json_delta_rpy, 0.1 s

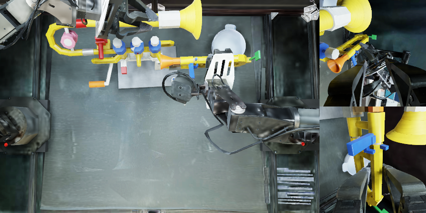R 170 -153 260, 71 6 -71, 71 2 71, 18. L 222 7 372, 4 -93 -37, 12 -37 92, 31. Camera 1 -5 857, 8 -2 -100, 0 -100 2

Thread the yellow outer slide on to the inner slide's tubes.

{"right": {"position": {"x": -0.1, "y": 2.2, "z": 0.0}, "grip": 0.00}}
